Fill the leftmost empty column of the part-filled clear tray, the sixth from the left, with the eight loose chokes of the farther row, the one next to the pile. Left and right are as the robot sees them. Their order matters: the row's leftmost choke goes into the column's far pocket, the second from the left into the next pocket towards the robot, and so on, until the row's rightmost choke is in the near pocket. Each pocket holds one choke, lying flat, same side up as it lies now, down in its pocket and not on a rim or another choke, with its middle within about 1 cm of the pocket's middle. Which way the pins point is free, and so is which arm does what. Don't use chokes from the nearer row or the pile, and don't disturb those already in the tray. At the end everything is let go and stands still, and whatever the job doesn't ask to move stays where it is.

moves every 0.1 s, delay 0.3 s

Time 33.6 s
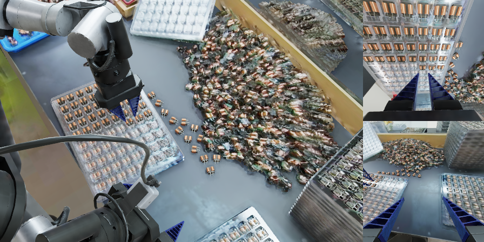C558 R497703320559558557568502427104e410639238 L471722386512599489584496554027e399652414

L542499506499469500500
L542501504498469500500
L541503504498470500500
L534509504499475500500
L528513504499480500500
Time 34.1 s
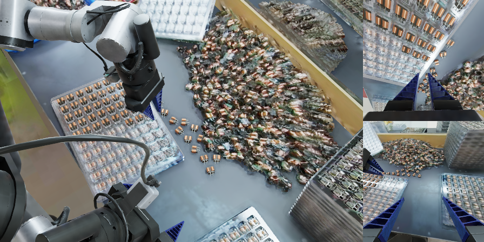C558 R497703320559558557568502427104e410639238 L487721387515599494553497584027e411653407

L520512504499485500500
L514508503499489500500
L508506502500493500500e509490502
L506505502500496500500e507491506
L502503505
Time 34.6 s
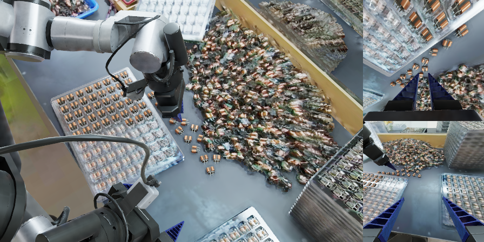C558 R497703320559558557568502427104e410639238 L505726389517599498512500599027e425650396

L500501503
hold
hold
hold
hold
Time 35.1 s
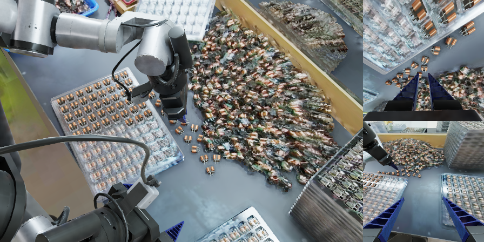C558 R497703320559558557568502427104e410639238 L507727389517599498507500600027e428647396

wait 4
L500505501
L500509501
L499510499
L500510497
L500508498
L500505499e502495506
L500502499501501499483e501495507
L499501503502501500483
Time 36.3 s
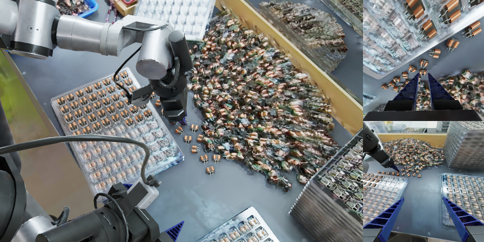C558 R497703320559558557568502427104e410639238 L507731390517599498506500600027e428647396

L500500498500500500492
L501499498500500500493
L501499498500501500493
L501500498500501500493
hold
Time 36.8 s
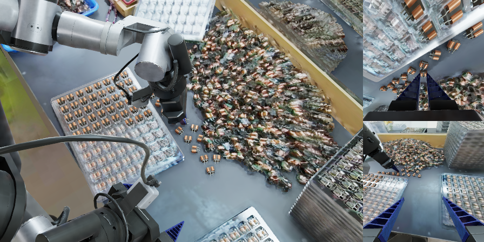C558 R497703320559558557568502427104e410639238 L506732390517599499506500600018e428646397

hold
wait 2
L500488500
L500476500
L493473499500505499490
L485475498500510500490
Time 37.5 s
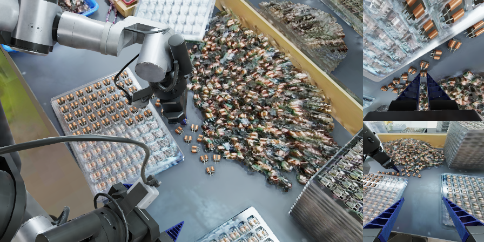C558 R497703320559558557568502427104e410639238 L507732389517599499507500600018e429646397

L472485496500518501490
L464491494500524501490
L454498493500528501490
L451499492500531501490
L449501492500531501490
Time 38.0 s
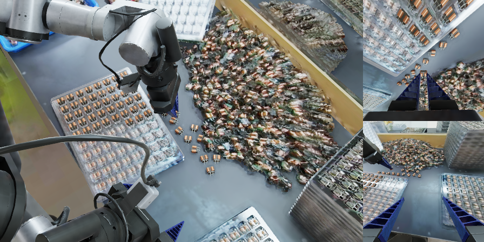C558 R497703320559558557568502427104e410639238 L498721388516599496527500596018e421646407

L452500492499530500490
L458501493499525499490
L465500494499520499490
L474502495499515500490
L482504497500511500490
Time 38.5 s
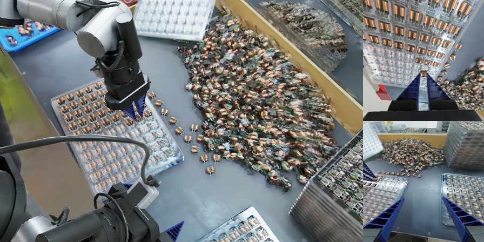C558 R497703320559558557568502427104e410639238 L474720384511599488574500568018e404647418

L488505498500506500490
L492505499499503500490
L496506500
L497507500
L498507500
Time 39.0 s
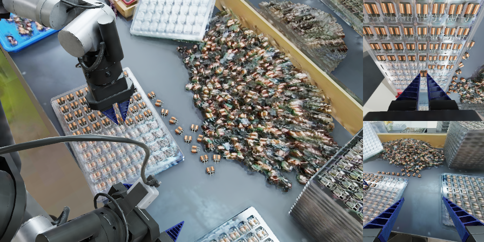C558 R497703320559558557568502427104e410639238 L464722383509598485586500550018e397646422

L499505499
L499504500
L499504500
L499504500
L499504500
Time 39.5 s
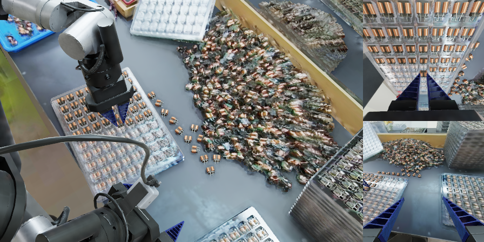C558 R497703320559558557568502427104e410639238 L463724383509598484587500550018e396646422

L498503500
L498502500
hold
hold
hold
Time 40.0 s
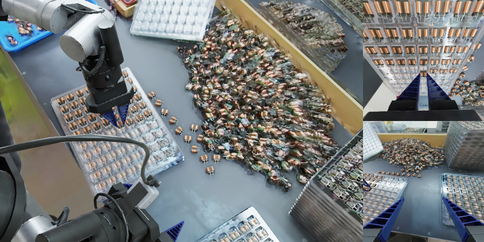C558 R497703320559558557568502427104e410639238 L463725383509598484587500550018e396647421

R505500504505499506460 L499501500501500500514
R511501508509499512460 L499501500501500500510
R522500513514500521460 L499500498500501500506
R526501518519501529460
R534501522519504533469 L500493499
R531506523517506536486 L500487500
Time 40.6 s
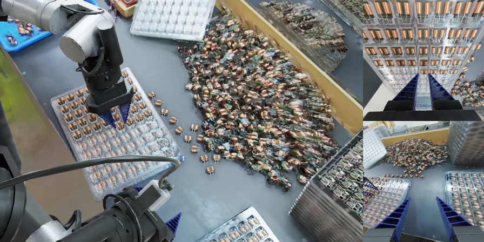C558 R499704323549559564566522428064e422641233 L463726383509599485587500550028e396647421

R524503515510504522500 L502490502
R522506518507507526500 L497487509
R521509529509511539500 L491480516
R524509535506514541500 L485470527
R520512535501515541500 L479464532
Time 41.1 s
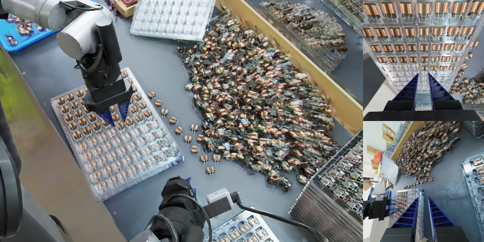C558 R510704332524558578538568438027e457641228 L463723382509598485587500549028e396646422

R514513537496518539500 L475468540
R511514538493520537500 L473475543e462477515
R504514537490520532500 L474487542e463482508
R502510523491513518500 L485496523
R499509525490514519500 L485500523
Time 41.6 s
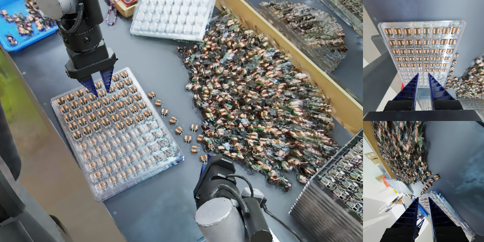C558 R520711351500563578454569444027e479650249 L452707398508598485587500548028e384634432

R496514527485521523500 L484499526
R496507525489515514500 L489500519
R494509524487517514500 L492500515
R497509517488515512500 L494500511
R493507522487516509500 L495500511
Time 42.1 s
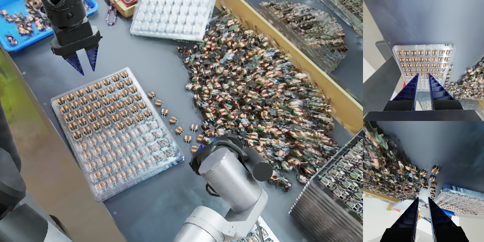C558 R520717364495576565416532456027e489651264 L443705411508598485588500548028e372628435

R497508514487516506500 L499499505
R489507526484520508500 L498499507
R492513523478528508500 L498500505
R487509529480526505500 L499500504
R493507518484519501500 L500500503
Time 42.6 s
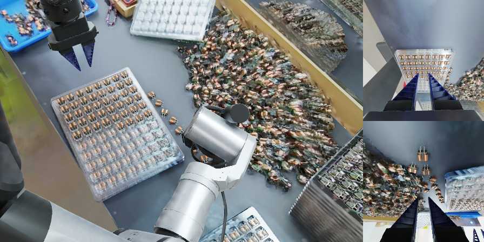C558 R518722374497590544401504485027e491651282 L440705415508598485587500549028e369625435

R494505512488513500500 L501499503
R498504506492509499500 L501499503
R498503504496505499500 L501499503
Re503495504
Re505495501
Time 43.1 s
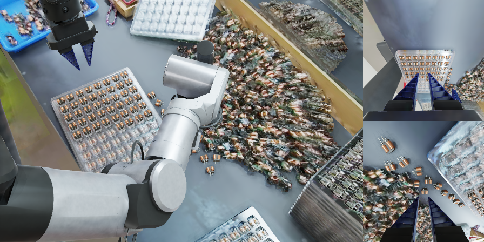C558 R514726384502598517403499522027e489647307 L439705416508598485587500549028e368625435

R503500499
R501500500
hold
R499505500
R498510499
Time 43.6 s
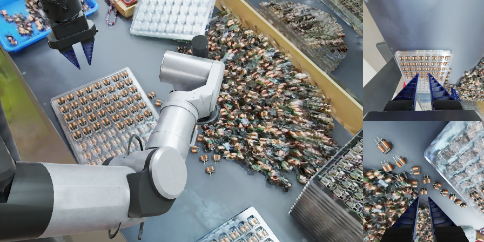C558 R513727385504599513404500527027e489645310 L439705416509598485587500549028e368625435

R497511499
R498511499
R499508499
R500506499e504496502
R500504499500499500483e504495501
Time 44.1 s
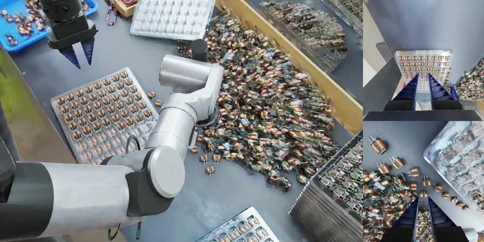C558 R513730385504599514404500527027e488646310 L440705416509598485587500549028e368625435

R502501499499499499483
R500500500500500500492
R500500500500500500493
R500500500500500500493
R500500500500500500493
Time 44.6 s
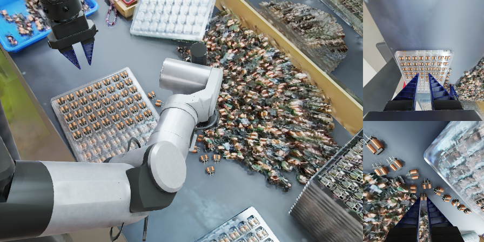C558 R513733385504599513404500526018e489645311 L440705416509598485587500549028e368625435

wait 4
R500488500
R500476500
R490471500500496500490
R479471500500492500490
R462484499500485500504
R451495497500481500500
R440500494500477501490
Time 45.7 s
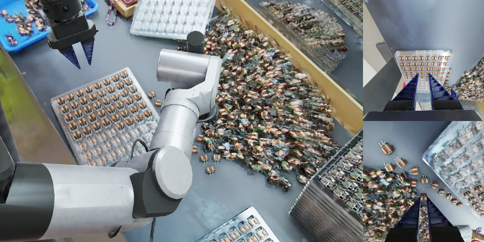C558 R512725384504599513403501525018e491644308 L440705416509598485587500549028e368625435

R436500493500475501490
R436500493500475500504
R437500495500476500500
R446500496500479500490
R455500496501483501490
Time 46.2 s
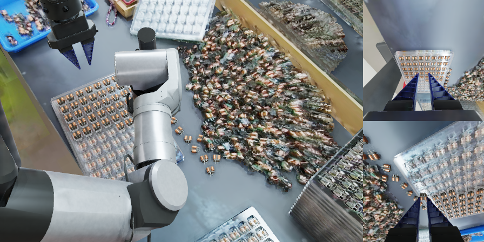C558 R483721382498599513401500485018e489649304 L440705416509598485587500549028e368625435

R468502496501488500504
R476504497500491500500
R485504499500494500490
R491505500500497500490
R497507499e504496501
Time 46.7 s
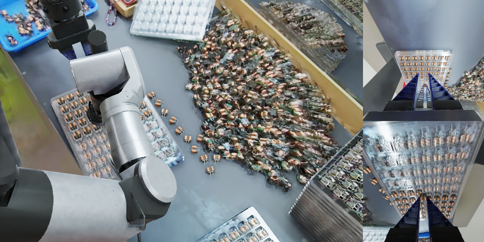C558 R460721380494599512411500455018e485651305 L440705416509598485587500549028e368625435

R498507499e506495501
R502505499
R500504500
R501503500
R500503500
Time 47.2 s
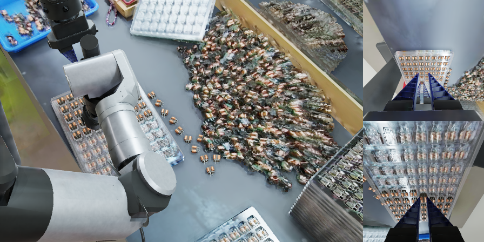C558 R456724379494599512412500452018e485651306 L440705416509598485587500549028e368625435

R499503500
R499504500e505496501
R499502500e505495501
R502500500
hold
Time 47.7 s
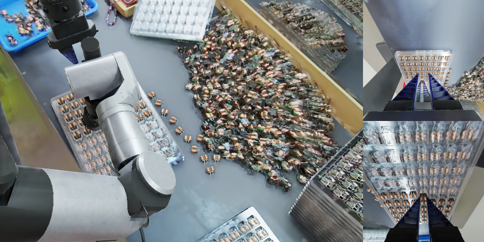C558 R456726379493599512412500452018e485651306 L440705416509598485587500549028e368625435

hold
R500500500500500500514
R500500500500500500509
R500500500500500500505
hold
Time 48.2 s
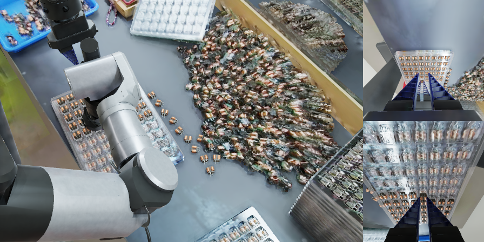C558 R456726379494599512412500452018e486650307 L440705416509598485587500549028e368625435

hold
hold
R501494500
R501487500
R509487501501496500500
R518490500501493500500
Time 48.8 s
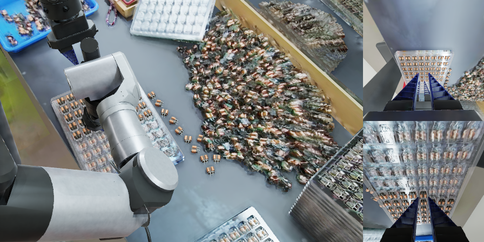C558 R456726379494599512412500452027e487649306 L440705416509598485587500549028e368625435

R534495499502490499500
R542498500503486498500
R552500498502485498500
R556499498502483498500
R561499498502483497500
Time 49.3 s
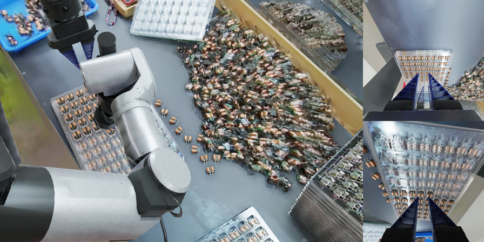C558 R466721378492599512420501440027e492645304 L440705416509598485587500549028e368625435

R559499498502482498500
R557499498503483498500
R556500498503485498500
R548507498502487498500
R540514499501490498500
